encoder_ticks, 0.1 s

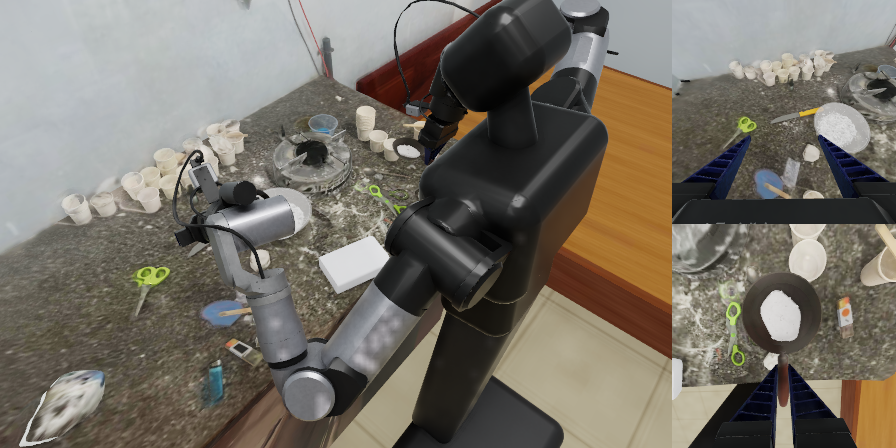R joints -69 -94 59 -139 -87 72 -20, 279 -246 99, 20 6 -98, -6 -100 -7, 16. L joints -14 47 30 -131 59 88 83, 438 325 210, 78 -20 -59, -25 -97 0, 103. Camera -182 639 904, 45 -50 -74, -74 -67 0
1265,973,2723,470,1055,2864,1816,16,1892,2582,2384,556,2715,3050,2991,103

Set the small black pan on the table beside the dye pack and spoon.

1337,872,2749,486,1051,2762,1665,0,1892,2582,2384,556,2715,3050,2991,103
